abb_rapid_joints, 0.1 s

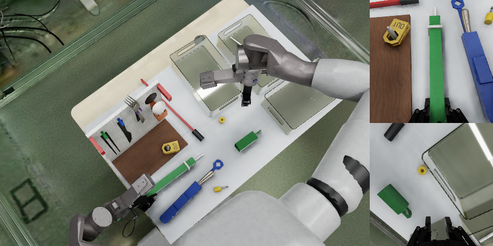R joints 35 72 -58 -98 7 60 63, 315 -392 112, -11 0 -99, 75 -65 -8, 24. L joints -8 32 44 -91 12 15 -56, 289 29 19, -4 -65 -76, -100 5 1, 23. Camera 109 34 1206, 23 -20 -95, -64 -77 0
T_ROB_R: MoveAbsJ [35.4,72.0,-57.7,-98.0,7.1,60.1,63.1], vmax, fine, tool0;
T_ROB_R: g_MoveTo 23.6;
T_ROB_L: MoveAbsJ [-8.1,31.9,43.6,-91.1,11.6,15.2,-55.9], vmax, fine, tool0;
T_ROB_L: g_MoveTo 22.9;

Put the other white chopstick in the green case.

T_ROB_R: MoveAbsJ [38.2,72.3,-57.8,-92.2,6.0,60.8,66.8], vmax, fine, tool0;
T_ROB_R: g_MoveTo 24.1;
T_ROB_L: g_MoveTo 0.0;
